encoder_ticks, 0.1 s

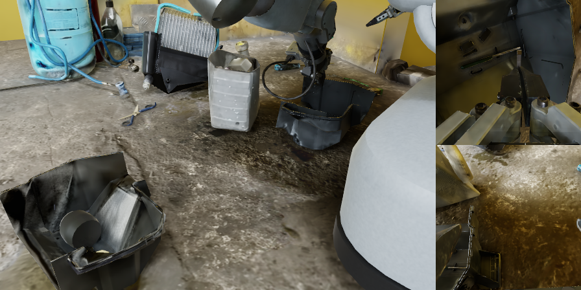R joints -129 58 68 112 39 -7 -25, 260 -460 287, 79 13 -61, 15 -99 -2, 101. L joints 25 -72 61 -92 -116 9 -35, 278 -216 161, 8 -63 -77, -13 -77 62, 2. Camera -142 735 527, 55 -68 -48, -77 -64 0
575,2704,2821,3317,2487,1972,1760,101,2335,1234,2738,1004,730,2153,1645,2

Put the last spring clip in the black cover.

575,2704,2821,3317,2487,1972,1760,101,2358,1175,2741,1067,751,2148,1653,0
